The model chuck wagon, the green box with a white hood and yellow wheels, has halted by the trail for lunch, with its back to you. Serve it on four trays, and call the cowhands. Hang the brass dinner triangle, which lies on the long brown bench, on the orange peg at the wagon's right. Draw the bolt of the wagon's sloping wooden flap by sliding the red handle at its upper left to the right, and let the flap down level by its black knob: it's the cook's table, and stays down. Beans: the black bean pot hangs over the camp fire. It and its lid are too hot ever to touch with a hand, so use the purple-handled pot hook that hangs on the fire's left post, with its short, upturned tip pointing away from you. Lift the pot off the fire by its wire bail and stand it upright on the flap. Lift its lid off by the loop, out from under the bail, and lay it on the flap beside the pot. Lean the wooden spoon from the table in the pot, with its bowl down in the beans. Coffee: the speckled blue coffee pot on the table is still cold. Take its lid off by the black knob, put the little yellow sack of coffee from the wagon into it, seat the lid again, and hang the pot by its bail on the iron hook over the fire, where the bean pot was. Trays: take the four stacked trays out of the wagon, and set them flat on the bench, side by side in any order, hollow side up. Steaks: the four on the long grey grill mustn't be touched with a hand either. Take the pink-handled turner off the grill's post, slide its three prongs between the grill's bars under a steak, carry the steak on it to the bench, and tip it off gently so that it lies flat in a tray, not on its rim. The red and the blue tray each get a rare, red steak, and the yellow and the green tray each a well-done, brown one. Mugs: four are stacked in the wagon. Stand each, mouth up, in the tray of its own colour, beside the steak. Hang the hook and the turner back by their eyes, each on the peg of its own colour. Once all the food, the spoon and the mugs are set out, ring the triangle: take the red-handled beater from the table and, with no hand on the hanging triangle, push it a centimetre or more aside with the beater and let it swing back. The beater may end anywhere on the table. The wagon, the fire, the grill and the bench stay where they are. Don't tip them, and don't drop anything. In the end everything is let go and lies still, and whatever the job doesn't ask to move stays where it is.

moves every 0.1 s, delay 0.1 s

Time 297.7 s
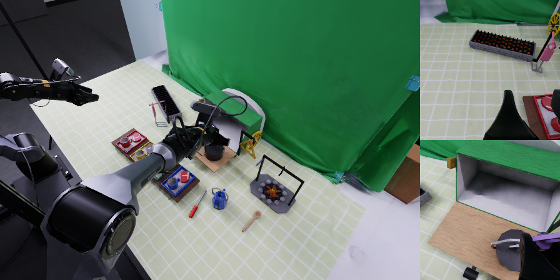C548 R500629379531563571592500460012 L394620417559556558570499429044

R498477498
R495481492
R491485486
R489490483
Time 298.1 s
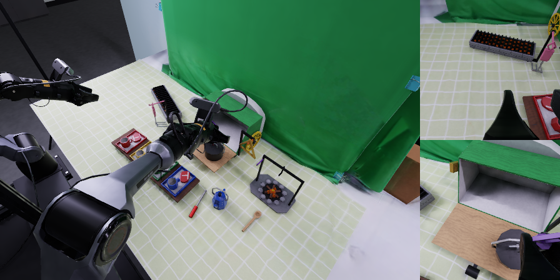C548 R500625377531563571592500460012 L394620417559556558570499429044

R488493484
R489494487
R493492493
R493491496
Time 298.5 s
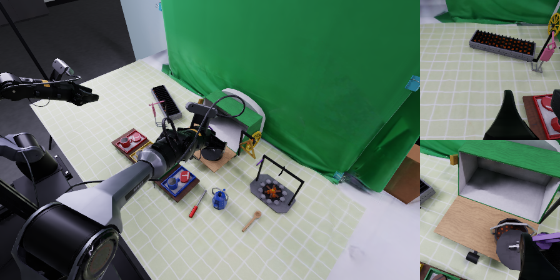C548 R498625371531564570591500459012 L394620417559556558570499429044

R492491497503499499490
R492492495503499499490
R491492495503499499490
R491492495503499499490
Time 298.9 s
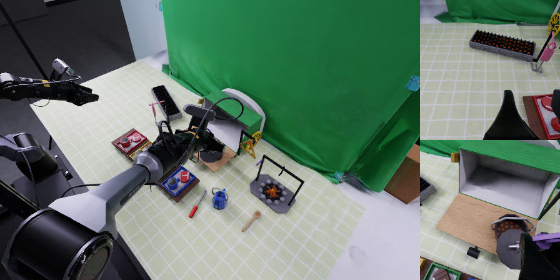C548 R496625369531564570591500459012 L394620417559556558570499429044

R492491497503499499490
R494492499503499499490
R496492501503499499490
R496492502503499498490
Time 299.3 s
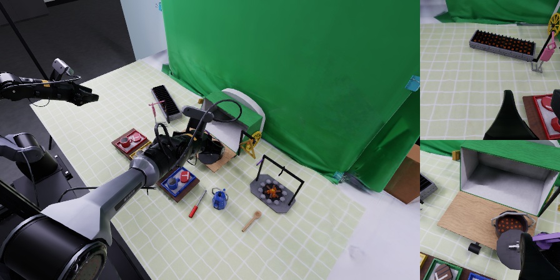C548 R495625367531564570591501459012 L394620417559556558570499429044

R496492502503499498490
R496492503503499499490
R497493502
R498496502
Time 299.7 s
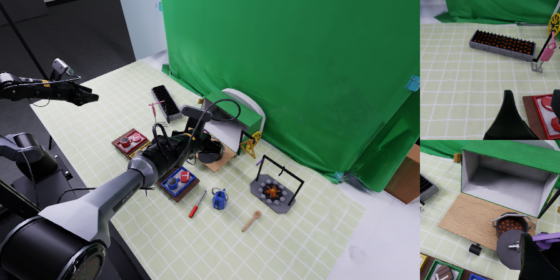C548 R495624368532563571591500459012 L394620417559556558570499429044

R499498501
hold
hold
hold
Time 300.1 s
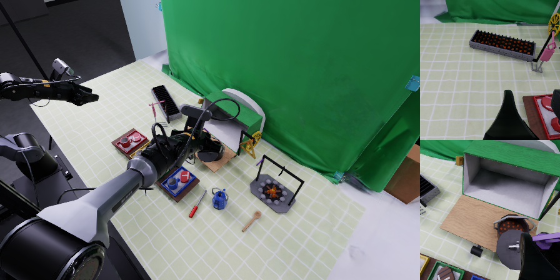C548 R494623368532562572591500459012 L394620417559556558570499429044

hold
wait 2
R488500507499499500490
R477500513498499501490
R469500518
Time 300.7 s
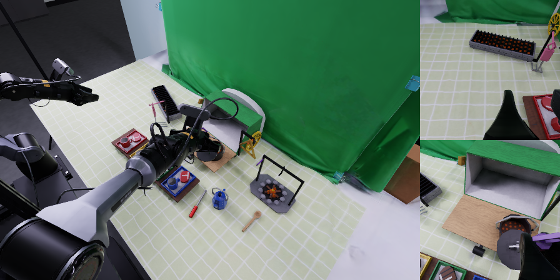C548 R492623369531562572592501460012 L394620417559556558570499429044

R469502520
R472505520
R474506520
R483509522498500500490
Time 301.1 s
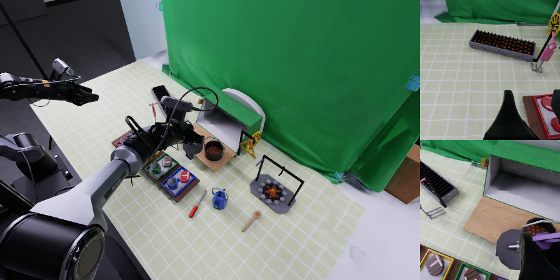C548 R481622376529562572592501462012 L394620417559556558570499429044

R491511523498499500490
R501515526498497500490
R508518528498495500490
R512519530499493500490
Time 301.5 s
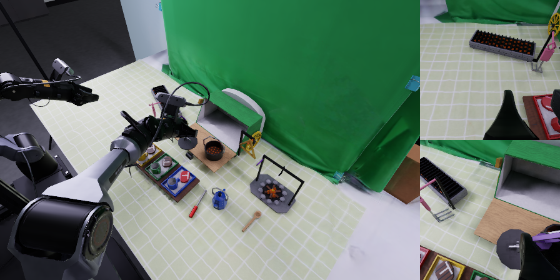C548 R477625384527563572594500465012 L394620417559556558570499429044

R515518529500493500490
R512512520500496500490
R511510518501497499490
R510509517502497499490
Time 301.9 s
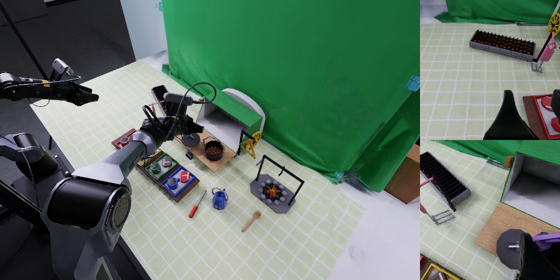C548 R479631392521564574596501472012 L394620417559556558570499429044

R511509517502497498490
R510508512
R508508508
R507508505
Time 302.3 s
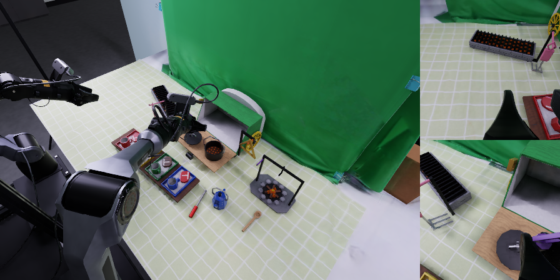C548 R481634396519563575597501475012 L394620417559556558570499429044

R506509505501500499490
R506510504
R506511502
R505513500
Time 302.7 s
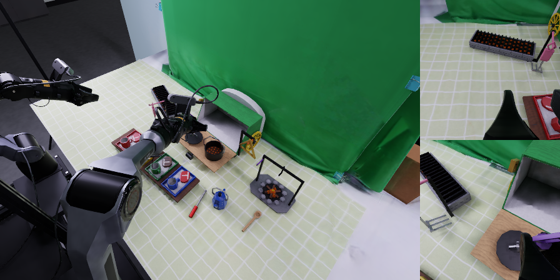C548 R481636398519561577597500476012 L394620417559556558570499429044

R505512499
R505510499
R505507499
R505507499
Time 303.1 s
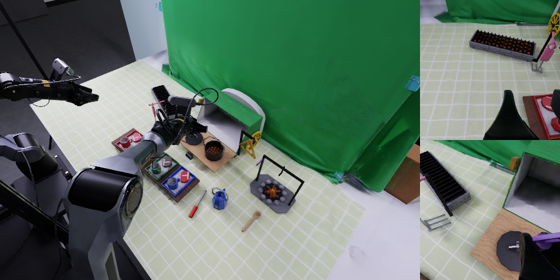C548 R481637398519561577597500476012 L394620417559556558570499429044

R505508498
R505507498
R504506499
R503504499
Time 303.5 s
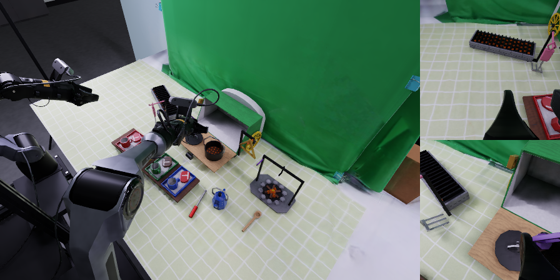C548 R482638398519561577597500476012 L394620417559556558570499429044

R501503499
hold
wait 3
R496500502
R493500503
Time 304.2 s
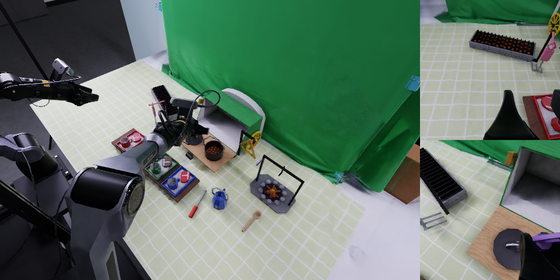C548 R483639397519562576597500475012 L394620417559556558570499429044

R492500500
R492499496
R492499493
R492496492
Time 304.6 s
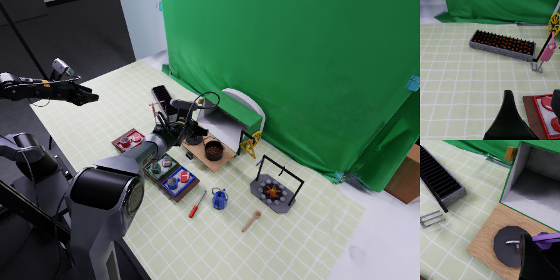C548 R482640396520563575597500474012 L394620417559556558570499429044

R491486486
R490478480
R494462475500500500490
R499452473
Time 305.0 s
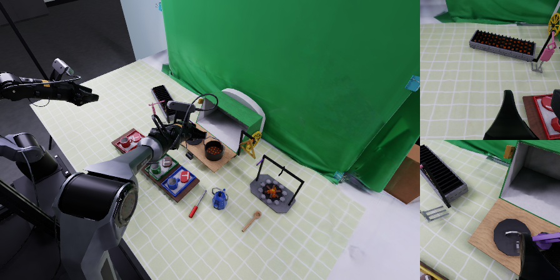C548 R481637391520562575597500474012 L394620417559556558570499429044

R511465471499504500490
R522481469499507500490
R530494469499509500490
R533502469498510501490
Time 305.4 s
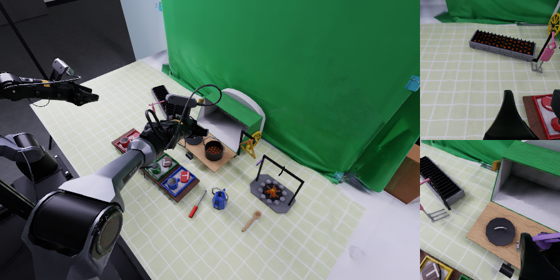C548 R484626383524562575595500470012 L394620417559556558570499429044

R533502470498510501490
R534502470499511500490
R524500478499508500490
R524501479500508500490
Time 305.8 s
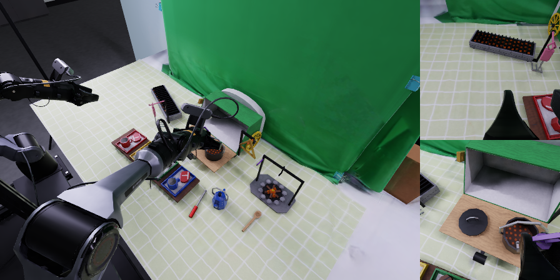C548 R495628373531564570591501459012 L394620417559556558570499429044

R526502477500508500490
R531505473499510500490
R524502480500507500490
R523503481500508500490
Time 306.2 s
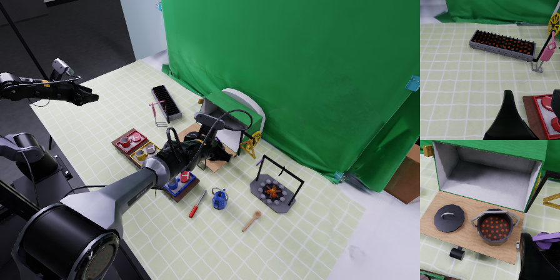C548 R504631365537566565586501450012 L394620417559556558570499429044

R526505479499508500490
R530508475499510501490
R523506481499507500490
R523508481499507500490
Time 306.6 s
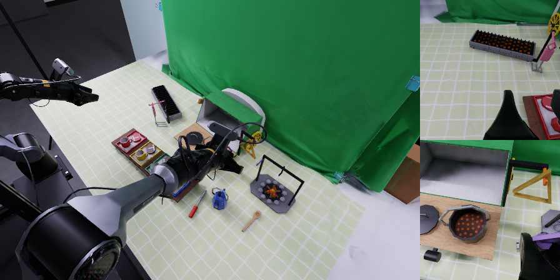C548 R513634357543568560581501441012 L394620417559556558570499429044

R525511479499508500490
R529514476498510501490
R523512482498508501490
R521513489498506501490
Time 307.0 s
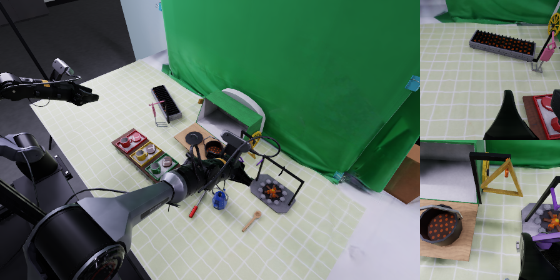C548 R521637350548569554575500434012 L394620417559556558570499429044

R519514495499504501490
R519514498500504501490
R515507501
R512503505
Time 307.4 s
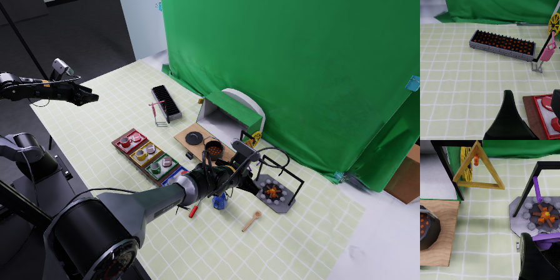C548 R527643347549571550571500430012 L394620417559556558570499429044

R510502508
R509502509
R509502509
R508501508
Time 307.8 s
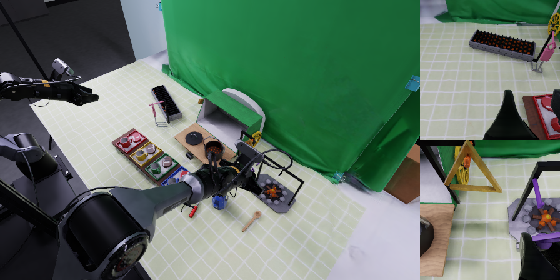C548 R529645349549571550571501429012 L394620417559556558570499429044

R508501507
R508501507
R507500506
R505498505
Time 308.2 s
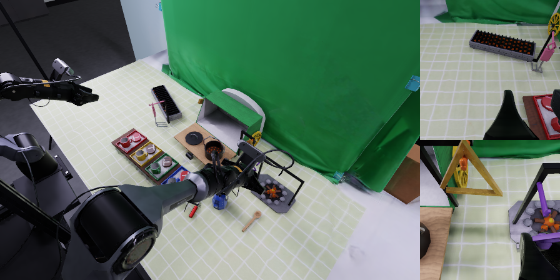C548 R531647350549571550571501429012 L394620417559556558570499429044

R504496503
R503495503
R503495503
R503496503
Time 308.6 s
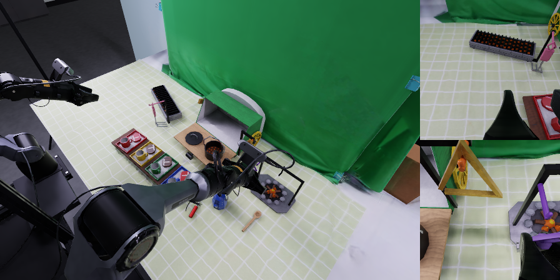C548 R532647351550571550570501429012 L394620417559556558570499429044

R502497502
hold
hold
hold
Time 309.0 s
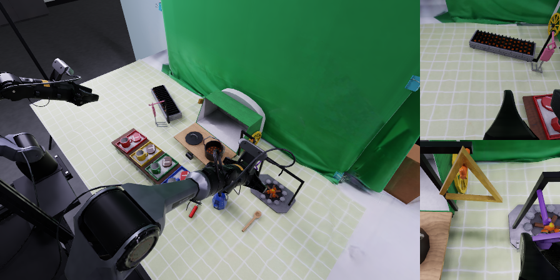C548 R532647351550570551571501429012 L394620417559556558570499429044

hold
R502500501
R503500502
R504500503
R505500504
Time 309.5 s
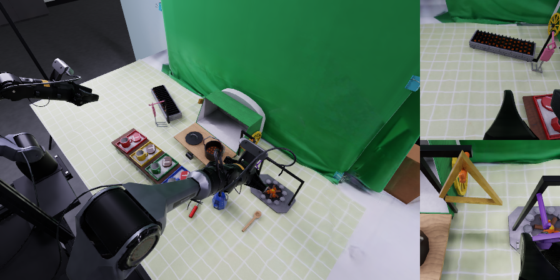C548 R533646352550570551571501429012 L394620417559556558570499429044

R505500504
R505501504
R504502503
R504503503
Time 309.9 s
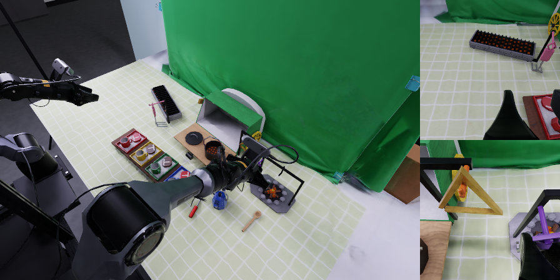C548 R535646354551569552571501429012 L394620417559556558570499429044

R503503502
R503502502
R501504500
R500506499
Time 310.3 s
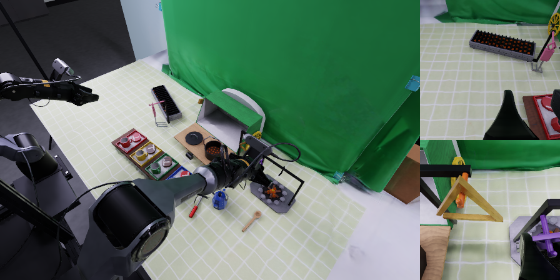C548 R536646356551569551571501429012 L394620417559556558570499429044

R499508498
R499509499
R499507499
R499505498
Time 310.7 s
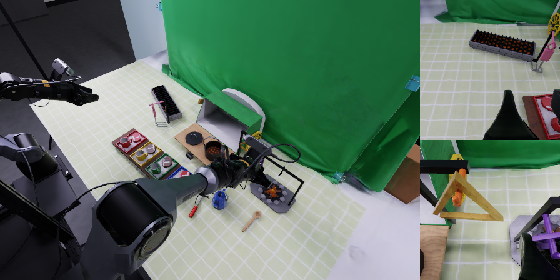C548 R537648356550570551571501429012 L394620417559556558570499429044

R498503498
R498503498
R498503498
R498503498
R498503498
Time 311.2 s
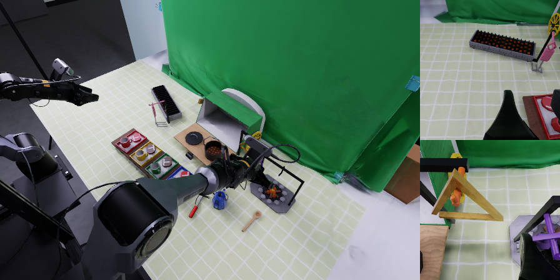C548 R537648356550570551571501429012 L394620417559556558570499429044

R499502499
hold
hold
R500500499499500500520
R500500499500500500520
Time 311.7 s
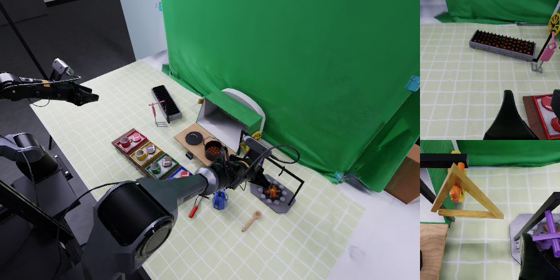C548 R536649356550570551571501429014 L394620417559556558570499429044

R500500499500500500515
hold
hold
hold
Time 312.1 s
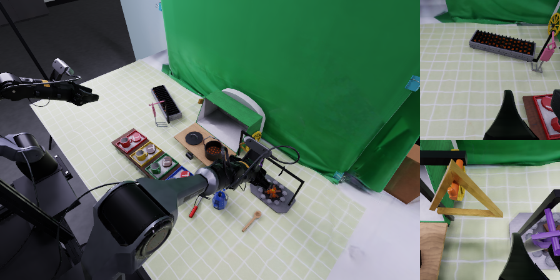C548 R536649355550570550571501429031 L394620417559556558570499429044

hold
R491489493
R483479485
R473477479502497497508
R467481477503494494508
R472489483503494494500
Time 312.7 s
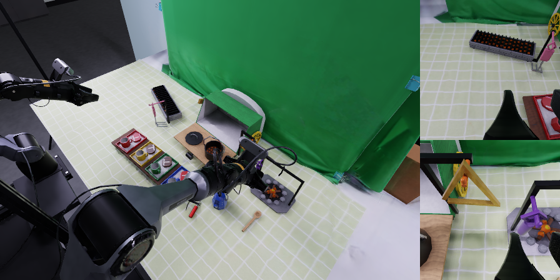C548 R531643350551569552571500430037 L394620417559556558570499429044

R471493485506492492515
R468495484508490490515
R466496484509489489507
R466496483510488490515
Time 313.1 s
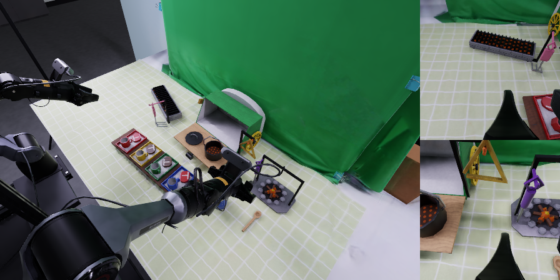C548 R520642343551562560576500435053 L394620417559556558570499429044

R466495482511489490514
R467496483511490492507
R469504485512491494510
R473510487511492495509
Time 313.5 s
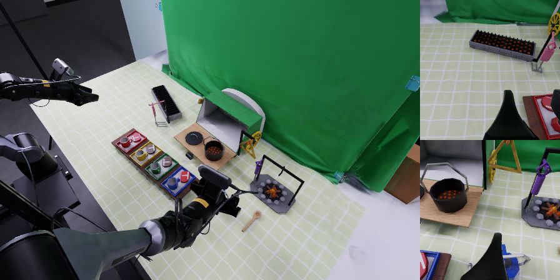C548 R509642336549550572583499444069 L394620417559556558570499429044

R479510491508493496500
R488514496504496497500
R494517499502498498500
R497518500
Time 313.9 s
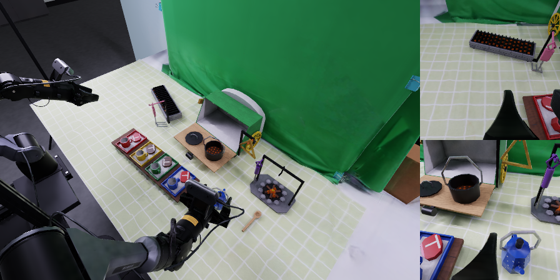C548 R503646333546541579586501449075 L394620417559556558570499429044

R499516500
R499513500
R499512500
R499511500
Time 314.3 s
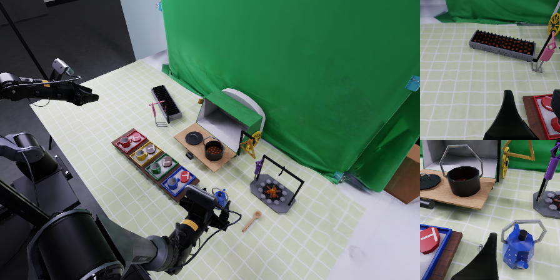C548 R503650333546540579586501449075 L394620417559556558570499429044

R499511500
R499511499
R499509499
R499506500
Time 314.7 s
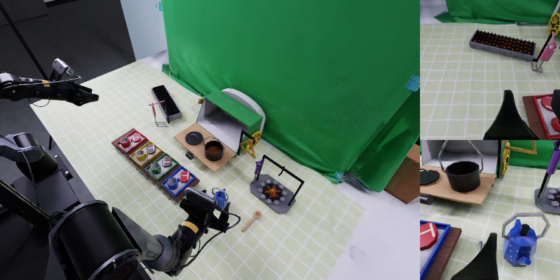C548 R502653333546540579586501449075 L394620417559556558570499429044

R499504500
R499503499
R499503500
R498503500
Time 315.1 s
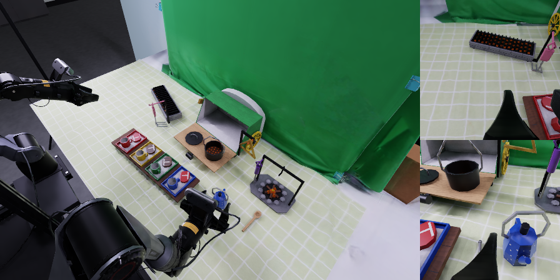C548 R503654332546540579586500449075 L394620417559556558570499429044

R499503500
R499502500
hold
hold
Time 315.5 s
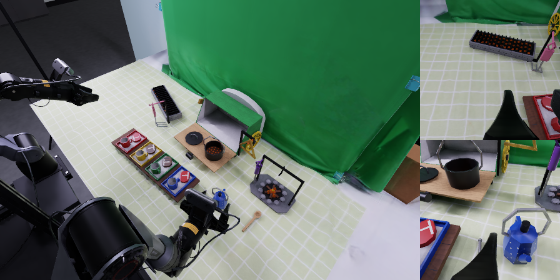C548 R502654332546540579586500449075 L394620417559556558570499429044

hold
R503502506
R505504510499499500500
R506504513
R507502513
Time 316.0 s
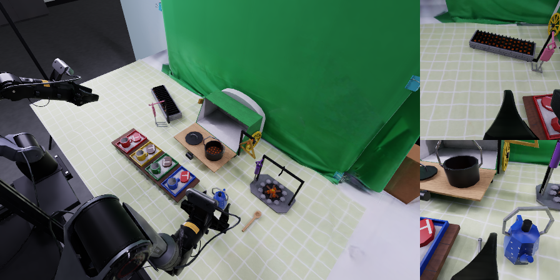C548 R503656333546541579586501449075 L394620417559556558570499429044

R506503511
R506503510
R505502508
R505502508
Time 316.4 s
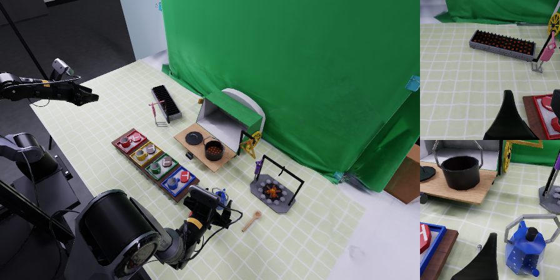C548 R504657336546541579586500450075 L394620417559556558570499429044

R505502508
R505503508
R504502506
R502501504
